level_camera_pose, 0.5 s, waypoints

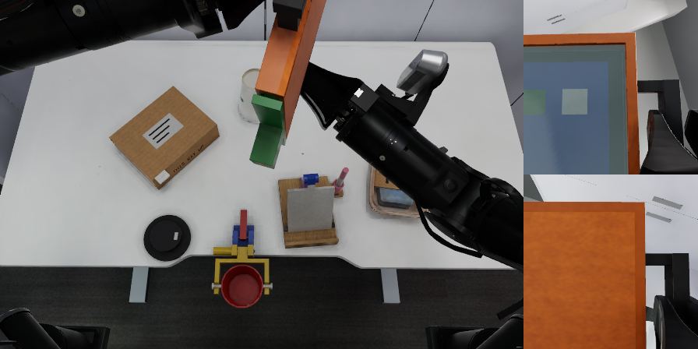R 40 363 272, -76 -17 63, 6 94 33, 11. L 22 147 204, 97 -13 22, -5 -94 -34, 19. Camera 857, -1 92 39, 100 1 0
R510591318424483563506594533011 L506537301597487522495406466019

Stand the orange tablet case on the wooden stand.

R510590318424482563506594534000 L505537301597487522495406466019
